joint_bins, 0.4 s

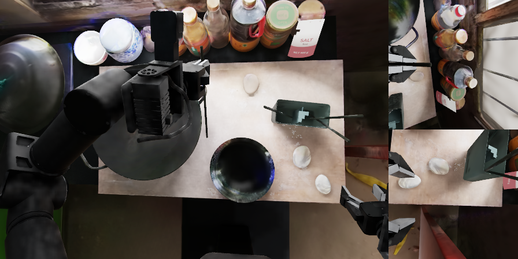R joints 71 -31 -30 -155 -57 55 -21, 162 -310 143, 46 4 -88, 9 -100 0, 68. L joints -43 41 -44 -119 129 43 80, 446 78 306, 50 -27 -82, -19 -96 20, 6. Camera 280 12 871, 5 14 -99, 1 -99 -14

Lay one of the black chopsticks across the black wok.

128 128 128 128 128 128 128 163 124 150 122 138 152 126 124 0
